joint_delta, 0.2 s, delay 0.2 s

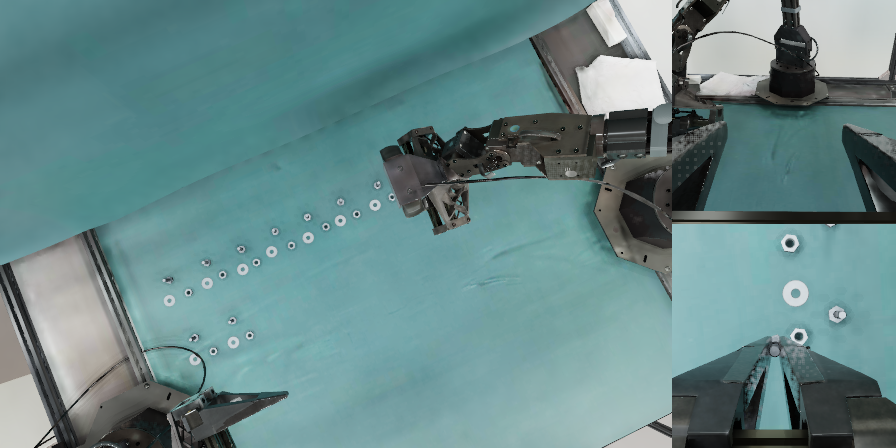R joints -33 11 26 25 31 -47, 195 -73 79, 3 46 -89, 100 -9 -1, 3. L joints 1 -57 69 -2 -15 1, 8 183 307, 3 -100 3, -100 -3 0, 62. Camera 136 75 760, 10 -5 -99, -42 -91 0

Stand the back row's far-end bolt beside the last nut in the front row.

R632661231336559783497
